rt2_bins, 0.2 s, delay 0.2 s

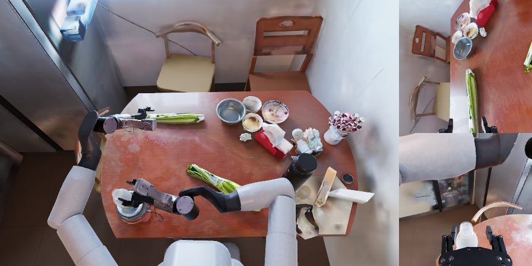R 328 255 340, 35 91 -24, 93 -36 -1, 59. L 667 187 309, 51 -53 -67, -78 5 -63, 58. Camera 53 -20 1241, 49 -1 -87, -5 -100 -2

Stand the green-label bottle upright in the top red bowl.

1 128 128 128 128 128 128 38 128 128 128 128 128 128 46
